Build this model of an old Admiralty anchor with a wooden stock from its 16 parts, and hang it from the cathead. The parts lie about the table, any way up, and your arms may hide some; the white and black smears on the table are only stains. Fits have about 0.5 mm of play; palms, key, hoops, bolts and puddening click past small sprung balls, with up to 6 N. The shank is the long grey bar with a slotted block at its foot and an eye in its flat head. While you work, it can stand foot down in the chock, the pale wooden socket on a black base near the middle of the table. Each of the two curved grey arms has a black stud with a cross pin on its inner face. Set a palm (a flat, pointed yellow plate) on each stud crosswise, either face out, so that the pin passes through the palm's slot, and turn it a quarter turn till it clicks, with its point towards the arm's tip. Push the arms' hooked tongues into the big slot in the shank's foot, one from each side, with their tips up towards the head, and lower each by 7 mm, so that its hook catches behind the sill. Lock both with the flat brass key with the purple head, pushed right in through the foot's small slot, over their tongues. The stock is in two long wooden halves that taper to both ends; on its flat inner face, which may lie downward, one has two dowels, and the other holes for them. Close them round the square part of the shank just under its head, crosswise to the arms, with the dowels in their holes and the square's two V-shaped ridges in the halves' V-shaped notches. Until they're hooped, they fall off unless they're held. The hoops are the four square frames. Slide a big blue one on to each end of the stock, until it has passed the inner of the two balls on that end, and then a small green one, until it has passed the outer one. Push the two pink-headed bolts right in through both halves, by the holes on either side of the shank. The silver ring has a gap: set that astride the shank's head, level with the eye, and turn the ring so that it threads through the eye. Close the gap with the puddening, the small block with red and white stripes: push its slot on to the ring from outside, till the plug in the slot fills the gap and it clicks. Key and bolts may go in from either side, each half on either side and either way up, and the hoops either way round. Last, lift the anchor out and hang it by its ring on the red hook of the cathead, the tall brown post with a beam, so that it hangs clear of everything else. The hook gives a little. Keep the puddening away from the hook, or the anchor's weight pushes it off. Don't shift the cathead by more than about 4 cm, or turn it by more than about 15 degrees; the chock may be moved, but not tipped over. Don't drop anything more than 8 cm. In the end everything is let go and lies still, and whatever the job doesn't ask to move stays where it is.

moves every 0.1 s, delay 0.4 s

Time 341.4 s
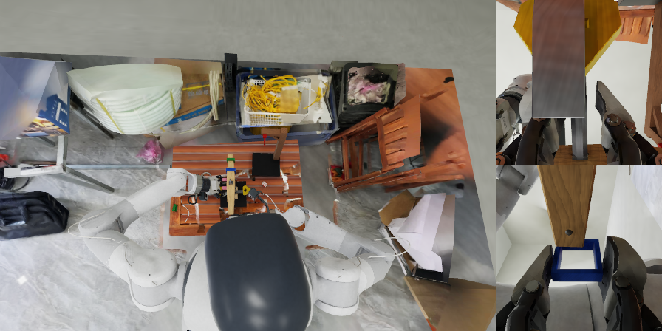C573 R481775280400500498500600502042e611753245 L485796317586551502498499600029e384725266

L499500502500499501493
L499500501500500501493
hold
hold
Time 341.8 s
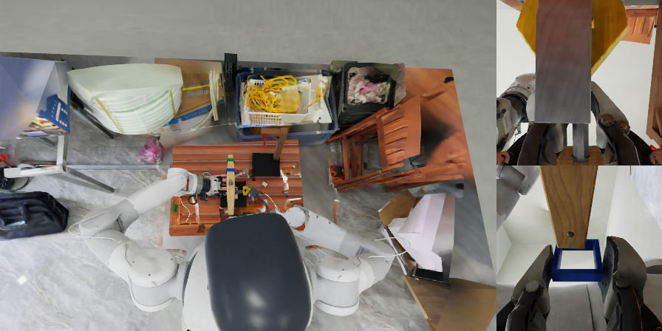C573 R481775280400500498500600502042e611753245 L485796317586550501499500600016e384726266

hold
hold
hold
hold
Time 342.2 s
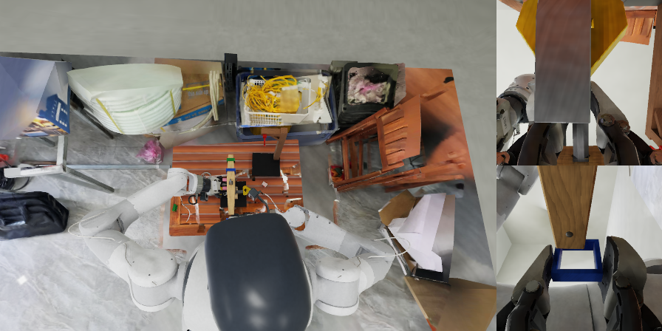C573 R481775280400500498500600502042e611753245 L485796317586551501499500600016e384726266

R500499502
R500498505
R500498507499500500490
R500498507
R500498506499501500490
R499498504
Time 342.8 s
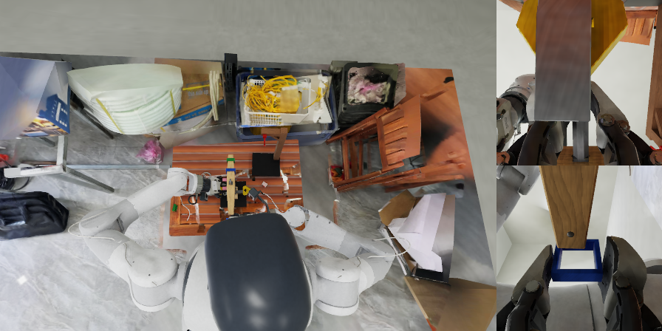C573 R481775280400500498500600502042e611753245 L485796317586551501499500600016e384725266

hold
hold
hold
hold
